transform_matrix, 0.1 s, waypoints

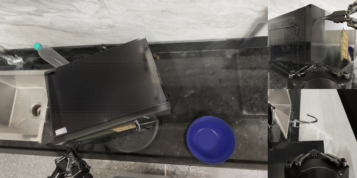R 442 173 213, 78 62 1, 0 -1 100, 0. L 448 193 90, 87 -50 0, -50 -87 1, 0. Camera 476 -193 885, 27 18 -95, 5 -98 -17
right matrix: -0.622 0.000 0.783 0.442 0.783 -0.013 0.622 0.173 0.010 1.000 0.008 0.213; gripper: 0.000
left matrix: 0.008 -0.499 0.866 0.448 0.008 -0.866 -0.499 0.193 1.000 0.011 -0.003 0.090; gripper: 0.000

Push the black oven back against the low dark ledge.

right matrix: -0.601 -0.001 0.799 0.463 0.799 0.005 0.601 0.176 -0.004 1.000 -0.002 0.209
left matrix: 0.004 -0.479 0.878 0.457 0.005 -0.878 -0.479 0.210 1.000 0.006 -0.001 0.090
